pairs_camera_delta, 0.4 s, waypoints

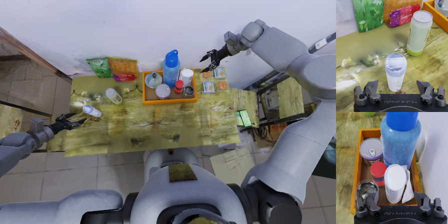R 197 -270 821, -58 21 79, -1 -97 25, 69. L -514 24 808, 27 -37 89, 91 41 -11, 74. Camera 957, 1 -26 -97

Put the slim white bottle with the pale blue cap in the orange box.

R: position x=+0 y=+0 z=+0 rotation rx=+0.0 ry=+0.0 rz=+0.0 grip=-1 | L: position x=+22 y=-34 z=+83 rotation rx=+0.0 ry=-0.4 rz=+0.8 grip=+1
